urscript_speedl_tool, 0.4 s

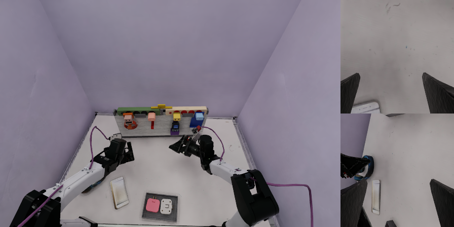R 51 733 434, -75 29 59, 53 80 28, 86. L -246 780 397, -10 72 69, 97 -9 24, 87. Camera 880, 2 72 69, 100 -3 0

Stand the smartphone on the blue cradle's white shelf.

speedl(in_tool([-0.061, -0.020, -0.031, 0.38, -0.37, 0.46]), a=5) # right
rq_move(0) # right
speedl(in_tool([-0.110, -0.063, -0.032, 0.13, -0.65, -0.18]), a=5) # left
rq_move(0) # left
